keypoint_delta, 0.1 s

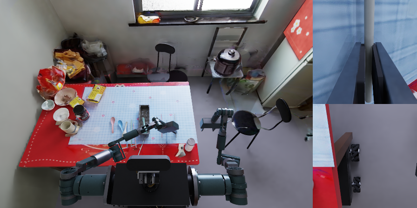R 374 1196 518, -2 100 1, 100 2 -1, 80. L 130 1297 542, 58 81 0, 81 -58 0, 4. Camera 1320, -2 84 54, 100 2 0

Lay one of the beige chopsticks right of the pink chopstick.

R500500500500500500500500500 L500503499510493500492507499
